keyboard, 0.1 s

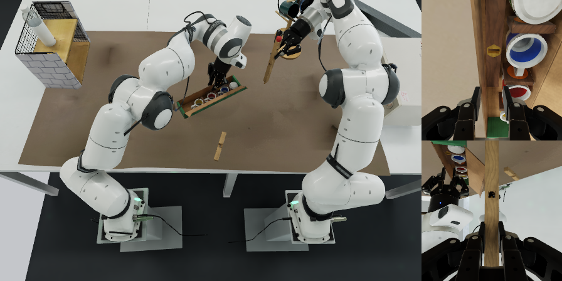R 269 839 763, -71 38 -59, 64 -1 -77, 18. L 7 1015 730, -34 92 -20, 50 0 -87, 31. Camera 1079, 0 92 40, 100 0 0

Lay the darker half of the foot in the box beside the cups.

R> x18 L> a3 r11 s6 i1 q1 x1
